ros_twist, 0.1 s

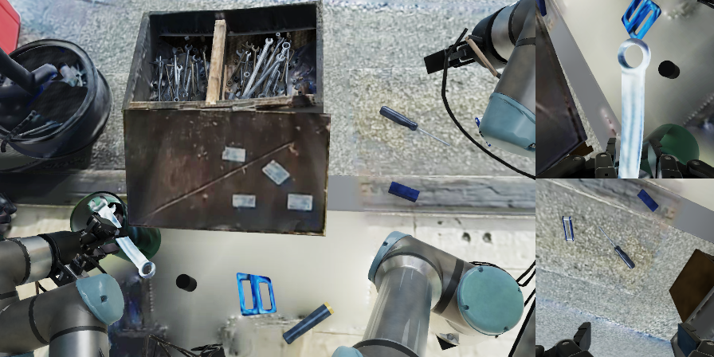R 375 -364 417, 48 1 -88, 0 100 1, 88. L 320 333 229, 25 -43 -87, -47 73 -49, 37. Camera 4 -7 1064, 38 1 -93, -28 -95 -13

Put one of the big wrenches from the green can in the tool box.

right_twist: {linear: {x: 0.000, y: 0.000, z: 0.000}, angular: {x: 0.00, y: 0.00, z: 0.00}}
right_gripper: {position: 0.088}
left_twist: {linear: {x: 0.003, y: -0.008, z: -0.010}, angular: {x: 0.04, y: 0.03, z: 0.00}}
left_gripper: {position: 0.000}
